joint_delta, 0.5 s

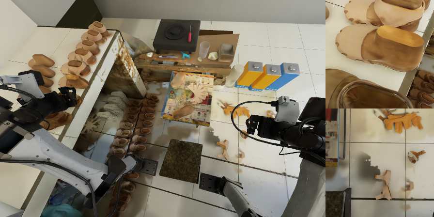R joints -13 77 98 -84 -6 -11, 275 -272 555, 46 0 -89, 0 -100 0, 98. L joints 65 83 122 -78 29 25, 207 478 694, 73 41 -55, 46 -89 -5, 97. Camera 92 21 1036, 34 18 -92, 22 -97 -11

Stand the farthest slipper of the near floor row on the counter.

R500500500500500500501 L343348390586188244501
